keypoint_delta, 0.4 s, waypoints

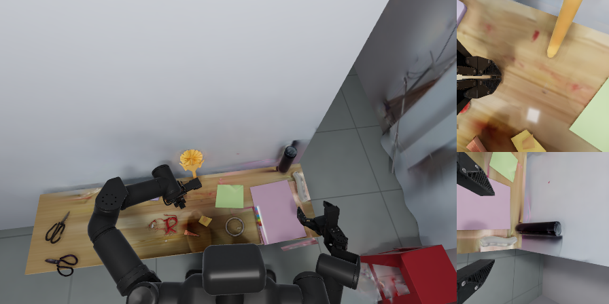R 340 1134 307, -19 57 80, 98 1 22, 108. L -252 1338 355, 0 100 0, 50 0 -87, 7. Camera 1353, -1 90 44, 100 1 0

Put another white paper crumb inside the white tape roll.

L506467497498501504502501496
